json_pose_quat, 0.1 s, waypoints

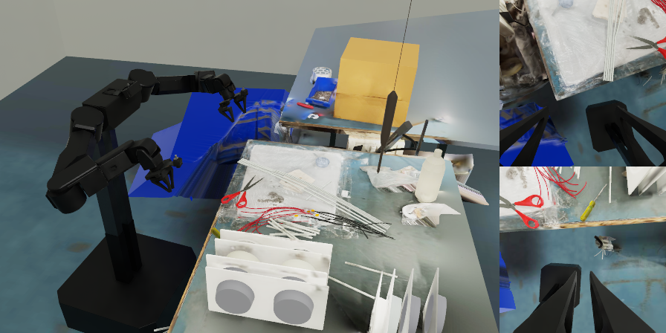R 522 -308 178, 44 2 -90, 6 -100 0, 19. L 562 289 182, 49 -10 -87, -20 -98 0, 99. Base. Camera 1235 -1458 1176, -27 78 -56, 94 33 0
{"right": {"position": [0.522, -0.308, 0.178], "rotation": [0.006, -0.974, -0.028, -0.226], "gripper": 0.019}, "left": {"position": [0.562, 0.289, 0.182], "rotation": [0.026, 0.961, -0.098, 0.258], "gripper": 0.099}, "base": [0.000, 0.000, 0.000]}

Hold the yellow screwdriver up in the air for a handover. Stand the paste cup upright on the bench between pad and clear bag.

{"right": {"position": [0.522, -0.307, 0.178], "rotation": [0.007, -0.973, -0.028, -0.227], "gripper": 0.018}, "left": {"position": [0.563, 0.288, 0.181], "rotation": [0.027, 0.961, -0.097, 0.258]}, "base": [0.015, -0.002, 0.003]}
